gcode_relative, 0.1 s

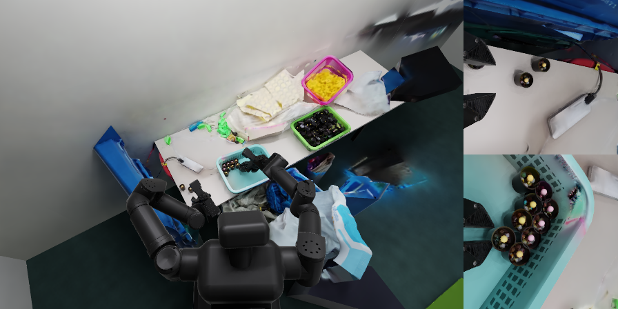R 622 -29 29, 28 56 -78, 90 -44 0, 17. L 386 218 117, 50 37 -79, 61 -80 1, 37. Camera -103 25 1388, 51 0 -86, 1 -100 0

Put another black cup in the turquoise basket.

T1 G91 G1 X0.0 Y0.0 Z0.0 A0.0 B0.0 C0.0 S16.5
T2 G91 G1 X-5.5 Y7.3 Z-6.0 A0.2 B0.3 C0.9 S38.4
